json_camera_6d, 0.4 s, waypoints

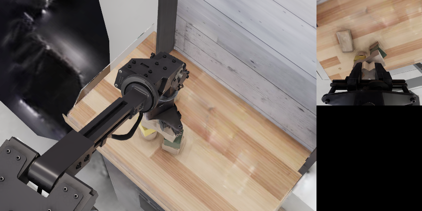R 9 16 839, 1 40 92, 49 80 -35, 25. Camera 877, 0 -40 -92
{"arm": {"position": [0.009, 0.016, 0.839], "rotation": [0.871, -0.452, 0.192, 0.491, 0.797, -0.351], "gripper": 0.025}}

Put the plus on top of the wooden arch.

{"arm": {"position": [0.009, 0.017, 0.841], "rotation": [0.867, -0.459, 0.196, 0.499, 0.793, -0.350], "gripper": 0.047}}
